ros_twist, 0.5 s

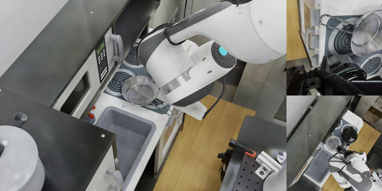R 443 -104 162, 43 -22 -87, 90 13 41, 89. Camera 225 531 1034, 25 -53 -81, -90 -43 0

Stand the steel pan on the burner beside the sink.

twist: {linear: {x: 0.000, y: 0.000, z: 0.000}, angular: {x: 0.00, y: 0.00, z: 0.00}}
gripper: {position: 0.088}
